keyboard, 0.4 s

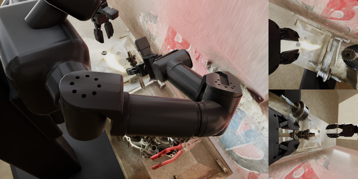R 1 772 654, -38 71 59, 85 0 53, 40. L -159 768 858, 10 99 -11, -66 -2 -75, 38. Camera 905, 0 83 56, 100 0 0

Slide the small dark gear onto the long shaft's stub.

R> x40 L> a21 f32 w24 i5 q3 j4 z10
